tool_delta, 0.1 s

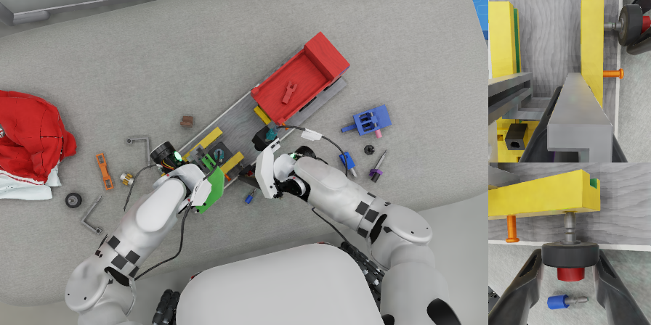R 17 994 72, -65 75 12, 66 49 57, 29. L -49 947 74, 37 87 33, 65 1 -76, 10. Camera 1023, 1 100 9, 100 -1 0

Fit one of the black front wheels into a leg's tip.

R505500502500501500471 L500501500500500500490
